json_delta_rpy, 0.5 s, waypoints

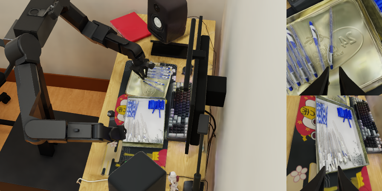R 456 -279 103, 29 71 -65, 91 0 41, 21. L 474 151 49, 34 -16 -93, -45 -89 -1, 18. Camera 788 -1496 1726, -13 66 -74, 98 19 0

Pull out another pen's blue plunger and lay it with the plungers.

{"right": {"position": {"x": -0.1, "y": 0.8, "z": 0.0}, "rotation": {"roll": 0.0, "pitch": 0.4, "yaw": -0.1}, "grip": 0.22}, "left": {"position": {"x": -10.6, "y": 8.1, "z": -20.3}, "rotation": {"roll": 0.4, "pitch": 1.7, "yaw": 0.1}}}
